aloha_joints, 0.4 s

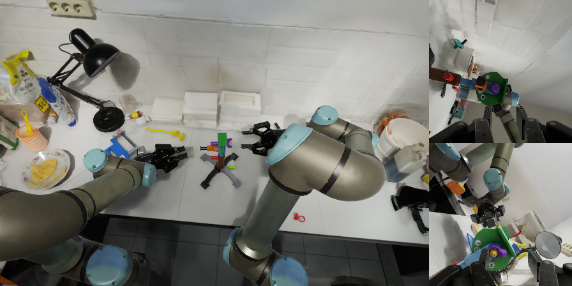R joints 60 -67 100 -33 -36 -59, 467 -134 252, -10 99 1, 51 4 86, 53. L joints 79 -90 136 -54 -213 -111, 401 97 236, 37 -92 8, 22 17 96, 34. Camera -96 -38 1053, 56 2 -83, 6 -100 2
[1.383, -1.572, 2.380, -0.942, -3.716, -1.932, 0.39, 1.042, -1.166, 1.742, -0.573, -0.634, -1.035, 0.60]

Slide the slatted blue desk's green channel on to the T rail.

[1.647, -1.532, 2.283, -0.951, -3.283, -2.274, 0.39, 1.042, -1.166, 1.742, -0.573, -0.634, -1.035, 0.60]
